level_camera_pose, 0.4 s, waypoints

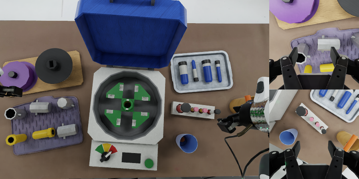R 327 580 3, 0 100 0, 83 0 56, 67. L -472 684 86, -3 100 -4, 100 3 1, 67. Camera 851, 2 99 16, 100 -2 0
R582645251500600500583500556067 L382671272497600496600503501067

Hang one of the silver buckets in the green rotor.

L370682255500600500599500489067
